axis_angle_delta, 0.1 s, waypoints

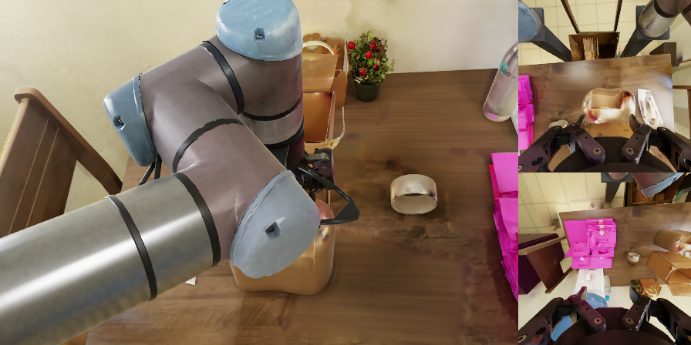R 378 -373 431, 48 1 -88, 1 100 2, 87. L 370 68 235, 3 0 -100, 4 100 1, 87. Camera 4 9 814, 57 13 -81, 8 -99 -10

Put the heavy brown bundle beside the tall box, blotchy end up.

done
